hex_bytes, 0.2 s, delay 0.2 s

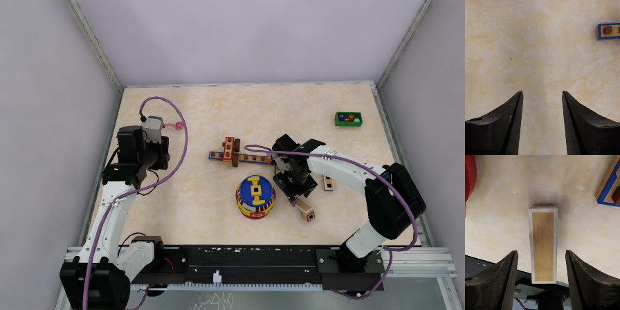R 187 901 349, -2 100 1, 85 1 53, 53. L -260 784 454, 13 65 75, 98 0 -17, 42. Camera 959, -3 87 50, 100 4 0

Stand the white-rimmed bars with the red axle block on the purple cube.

8008008007FD80581071D8008008008008008008E5
